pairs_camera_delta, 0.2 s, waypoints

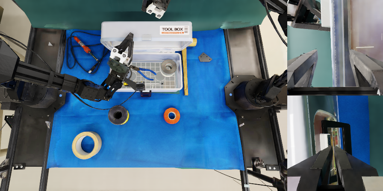R 2 -287 473, -50 15 85, 7 -97 22, 0. L -42 -190 484, 45 -89 -7, -3 -10 99, 36. Camera 680, 0 -21 -98

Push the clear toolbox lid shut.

R: position x=+0 y=+10 z=+0 rotation rx=+0.0 ry=-0.2 rz=-0.1 | L: position x=-40 y=+39 z=-8 rotation rx=-0.7 ry=+0.1 rz=+0.1 grip=+6
